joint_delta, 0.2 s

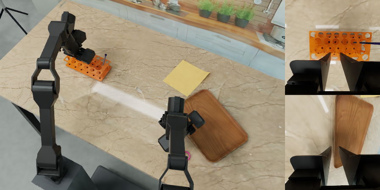R joints 20 97 62 -39 20 -42, 354 -163 59, 37 -23 -90, 77 -46 44, 19. L joints 24 134 127 -69 6 24, 473 415 88, 25 0 -97, -2 -100 0, 24. Camera -89 -191 1036, 46 23 -86, 45 -89 0

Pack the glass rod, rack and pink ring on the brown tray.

R500500500500500499499 L500500500500500500499
